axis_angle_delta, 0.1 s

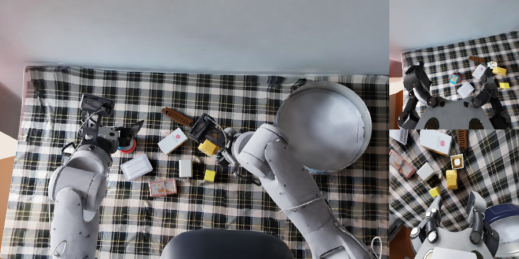R 417 -28 93, 19 32 -93, 87 -50 0, 61. L 455 243 203, 80 -12 -58, -15 -99 -1, 121. Camera 187 30 1256, 23 2 -97, 8 -100 0

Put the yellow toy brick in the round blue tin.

right position: -0.1 1.2 -0.4; rotation: -0.46 0.16 0.87 3.5; gripper: 5.7
